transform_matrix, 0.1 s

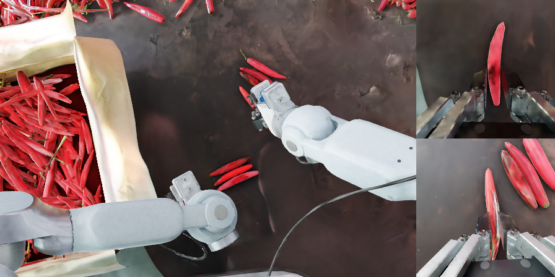R 419 -165 14, 38 20 -90, 47 -88 0, 11. L 178 29 15, 3 18 -98, 40 -90 -15, 18. Camera 167 -20 1242, 15 -2 -99, -11 -99 0
right matrix: 0.799 0.468 0.378 0.419 0.423 -0.884 0.200 -0.165 0.427 0.000 -0.904 0.014; gripper: 0.011
left matrix: 0.916 0.399 0.031 0.178 0.387 -0.904 0.182 0.029 0.101 -0.155 -0.983 0.015; gripper: 0.018

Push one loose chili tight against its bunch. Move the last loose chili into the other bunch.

right matrix: 0.799 0.467 0.378 0.419 0.423 -0.884 0.199 -0.166 0.427 0.001 -0.904 0.014; gripper: 0.006
left matrix: 0.917 0.398 0.031 0.179 0.387 -0.904 0.182 0.029 0.101 -0.155 -0.983 0.015; gripper: 0.006
